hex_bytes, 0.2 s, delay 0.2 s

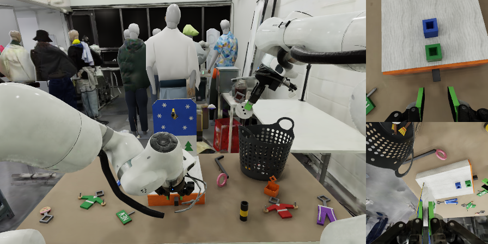R 252 242 845, -32 90 28, -41 14 -90, 9. L -41 524 672, 0 86 51, 100 2 -3, 37. Camera 611, -1 34 94, 100 2 0

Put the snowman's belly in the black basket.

9405EC9708F38E6846FF980480B7F57F67EF8068E8
